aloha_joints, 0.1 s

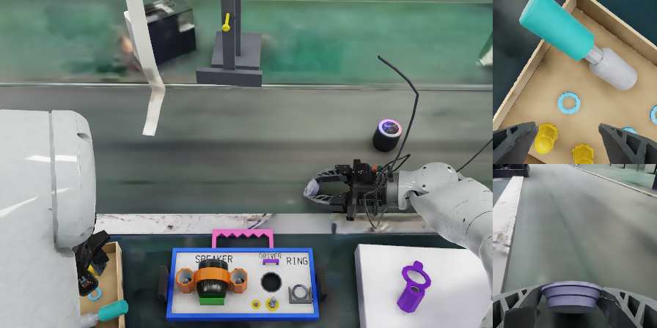R joints -16 -49 -29 -47 90 -31 61, 527 -155 20, 23 91 -33, 97 -25 0, 46. L joints 123 97 -67 -125 -31 -29 3, 293 296 71, 0 1 -100, -69 72 0, 47. Camera 0 11 855, 58 -1 -81, 0 -100 1
[2.139, 1.689, -1.173, -2.182, -0.540, -0.515, 0.047, 0.59, -0.279, -0.858, -0.504, -0.828, 1.564, -0.541, 1.060, 0.58]

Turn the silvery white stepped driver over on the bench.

[2.139, 1.689, -1.173, -2.182, -0.540, -0.515, 0.047, 0.59, -0.282, -0.856, -0.507, -0.826, 1.563, -0.538, 1.062, 0.53]
